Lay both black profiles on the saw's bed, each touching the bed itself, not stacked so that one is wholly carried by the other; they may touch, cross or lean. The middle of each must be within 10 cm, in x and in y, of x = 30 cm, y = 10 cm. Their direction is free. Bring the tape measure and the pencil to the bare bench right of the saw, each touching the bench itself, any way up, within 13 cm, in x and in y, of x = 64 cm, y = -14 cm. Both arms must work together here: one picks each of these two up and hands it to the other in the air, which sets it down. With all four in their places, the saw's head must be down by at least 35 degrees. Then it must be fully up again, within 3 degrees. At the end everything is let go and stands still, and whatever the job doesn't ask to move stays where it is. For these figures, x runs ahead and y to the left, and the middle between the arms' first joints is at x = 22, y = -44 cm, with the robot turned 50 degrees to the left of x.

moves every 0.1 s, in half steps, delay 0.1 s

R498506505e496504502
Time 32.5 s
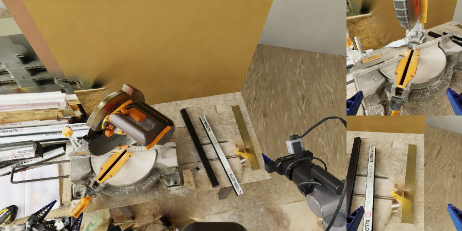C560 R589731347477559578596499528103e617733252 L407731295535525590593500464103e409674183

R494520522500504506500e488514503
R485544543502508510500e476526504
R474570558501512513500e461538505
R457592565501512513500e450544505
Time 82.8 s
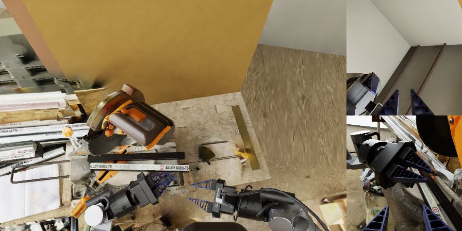C560 R507728307405518523521485597043e623726247 L495728322586482547452441565017e424751226

hold
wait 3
L491506504502498506500e497498497
L466526507510488520500e490492487
L428554514519478542500e479484470
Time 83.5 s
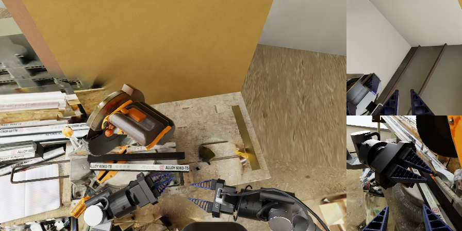C560 R507728307404518523521485597043e623726248 L493729322586484548453438563017e423751225

L389576515525472561500e471476456
L354588512530468578500e465466447
L320594503531468596500e463456437
L289588487525472609500e462448433
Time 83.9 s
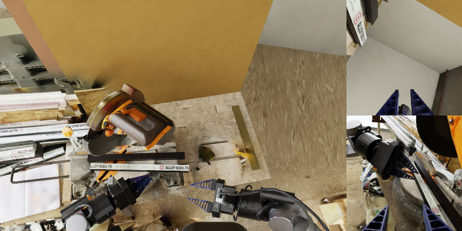C560 R507728307404518523521485597043e623726248 L468746325575513565481410540017e417745217

L266572473519476615500e464440433
L255548456514484618500e467436436
L255520440505490617500e471432440
L270490434498492611500e475434450
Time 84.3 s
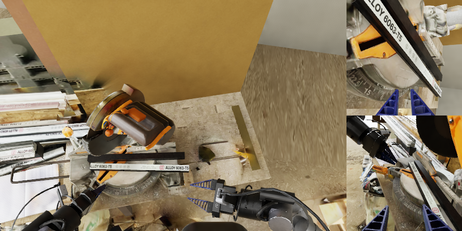C560 R507728307404518523521485597043e623726248 L420760318536552577552420530017e410733204

L298464434493496598500e481438458
L335452440488498583500e485446469
L379454452490498560500e489458479
L432468472493500535500e495476487
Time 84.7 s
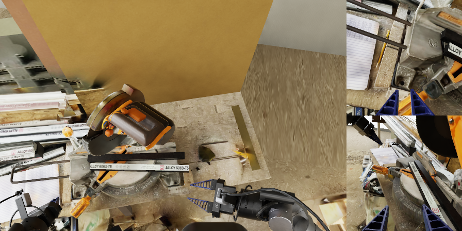C560 R507728307404518523521485597043e623726248 L381753306493566574589471534017e406722196

L473486487497500514500e498490494
L497496499
hold
hold
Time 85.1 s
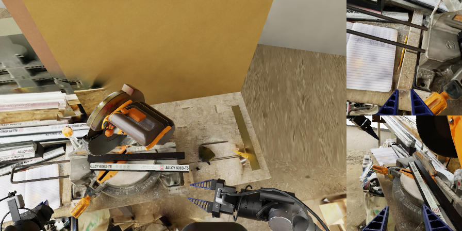C560 R507728307404518523521485597043e623726248 L376751303486567573592482535017e406719195

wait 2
L498502501499498498500e499500503
L494508502499492492500e497506508
L488518507500484485500e495512515
L485526511501478476500e495518524
L484534513500472470500e493522531
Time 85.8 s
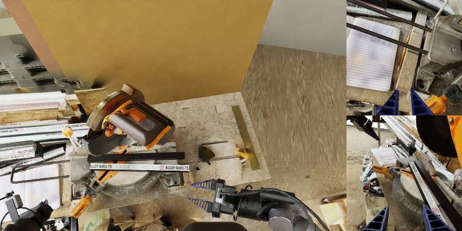C560 R507728307404518523521485597043e623726248 L374753304485568572587474542017e405721197

L482540518499464466500e492526538
L484546519497462462500e492528544
L488550522496460458500e492528549
L488552524495458457500e493526551
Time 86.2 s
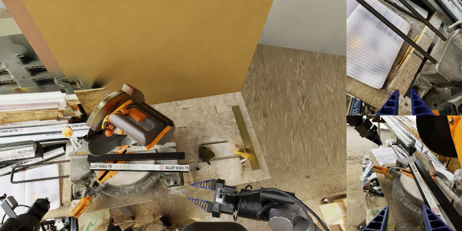C560 R507728307404518523521485597043e623726248 L371762307485573567564455563017e404726204

L494552526494458459500e493524552
L497552525493456462500e495522552
L502550525491458463500e497520551
L504546524493462466500e497516551
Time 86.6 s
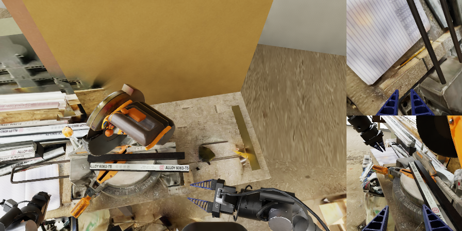C560 R507728307404518523521485597043e623726248 L369772312487580559525445579017e403731214

L505540524492464471500e497514546
L508536519492470475500e498510542
L507528517492476480500e499508535
L505520511494480485500e498504527
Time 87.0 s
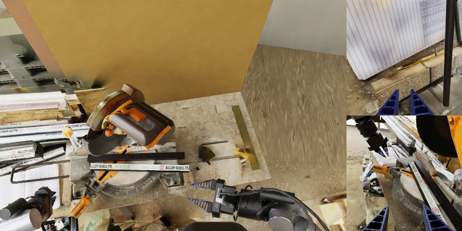C560 R507728307404518523521485597043e623726248 L371780316490585552494447585017e403734222

L503510507497488493500e500502515
L501504502e500500506
hold
hold
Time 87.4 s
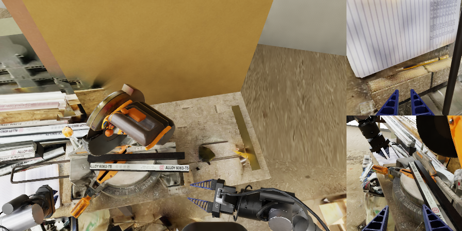C560 R507728307404518523521485597043e623726248 L371782317491586550485450585017e403734225

hold
hold
L498510505500500500484
L496522512500500500484
L496522512499500498495
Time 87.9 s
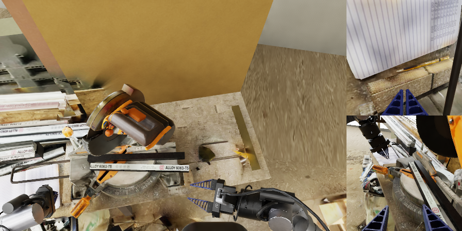C560 R507728307404518523521485597043e623726248 L371784318491587549485450585003e403734226

L498522512
L497524514
L498526516
L499526513
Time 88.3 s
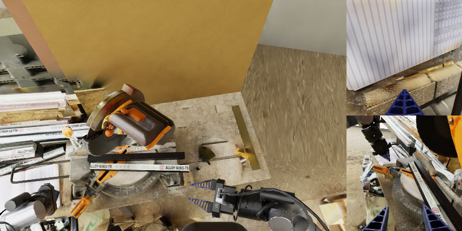C560 R507728307404518523521485597043e623726248 L370788320491587549485450585000e404735229

L497526514
L499524513
L501522508
L502520504
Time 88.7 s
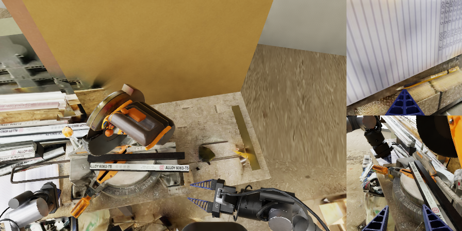C560 R507728307404518523521485597043e623726248 L370793323491587549485450585000e405736231

L503516501
L503510501
L507504501505510491500
L510500503508520482500
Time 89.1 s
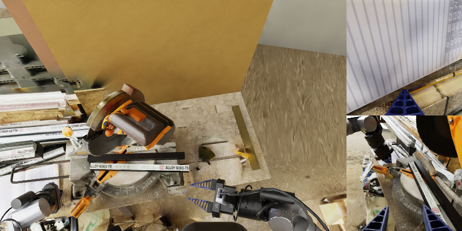C560 R507728307404518523521485597043e623726248 L371796323494587550486450585000e405737232

L504500500505520476500
L504500500505520476500
L504500500505512485500
L504500500502502495500
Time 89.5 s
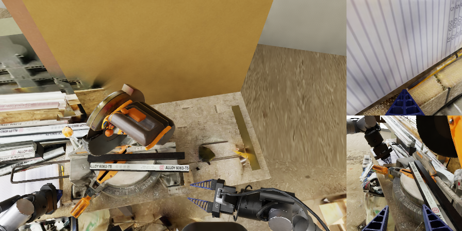C560 R507728307404518523521485597043e623726248 L372796323513584553491448585000e402734237

L501492497
L498484494
L495478489499500498515
L492474486500500500515
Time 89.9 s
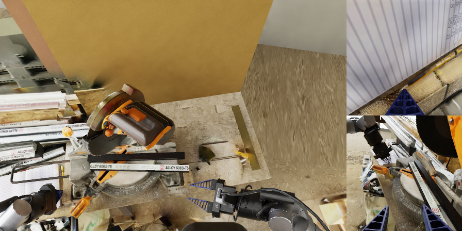C560 R507728307404518523521485597043e623726248 L372795323515583553491448585001e402733237

L493474483501500502512
L493474483
L493472483
L494476500511500500500
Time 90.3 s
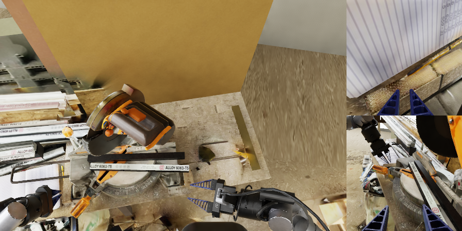C560 R507728307404518523521485597043e623726248 L371790320515584553491448585015e401732234

L493482516523498499500
L494486522527498498500
L491486521526498500500
L490484523526496500500
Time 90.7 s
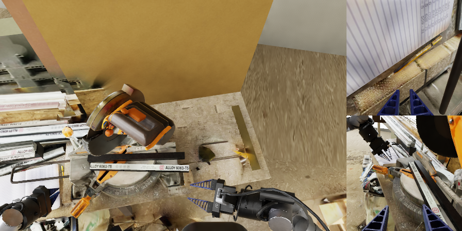C560 R507728307404518523521485597043e623726248 L370786323515575565491436576015e403734231

L494484522527496498500
L494490511516498498500
L497498503
hold
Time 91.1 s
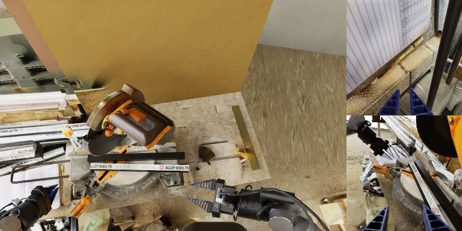C560 R507728307404518523521485597043e623726248 L369784326515565575489426566015e405737231

hold
hold
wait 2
L499506509501500502485
L502514516500500500485
